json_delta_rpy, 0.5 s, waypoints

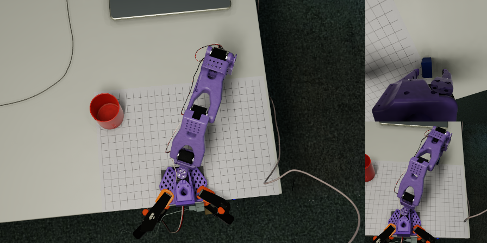R 231 -108 37, -1 -3 -100, 92 -39 0, 42. Camera -105 12 1219, 19 -2 -98, -10 -99 0

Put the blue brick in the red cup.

{"arm": {"position": {"x": 1.7, "y": 2.9, "z": -1.0}, "rotation": {"roll": -0.1, "pitch": -0.2, "yaw": 0.3}}}
